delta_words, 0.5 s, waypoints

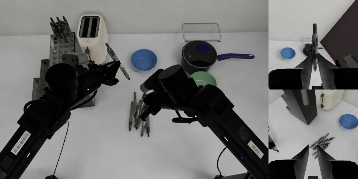R 30 614 271, -54 76 37, 68 14 72, 18. L -59 508 334, 66 22 72, 69 -54 -47, 10. Camera 902, -1 90 44, 100 1 0

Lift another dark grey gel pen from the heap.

R left 1 down 94 near 13 tipnear 17 cw 20 tipright 7 close 1 L left 90 up 56 away 46 tipaway 12 cw 3 tipleft 15 close 10
